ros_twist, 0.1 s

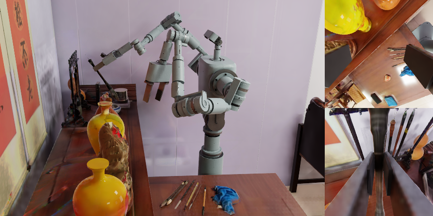R 727 -150 611, 81 -20 -55, -25 -97 -2, 13. L 417 404 584, 28 1 -96, -66 -73 -20, 88. Camera 521 1836 1059, -10 -93 -34, -99 11 0

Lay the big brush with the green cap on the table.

right_twist: {linear: {x: -0.058, y: 0.029, z: -0.247}, angular: {x: 0.71, y: 0.44, z: -0.41}}
right_gripper: {position: 0.000}
left_twist: {linear: {x: 0.000, y: 0.000, z: 0.000}, angular: {x: 0.00, y: 0.00, z: 0.00}}
left_gripper: {position: 0.088}
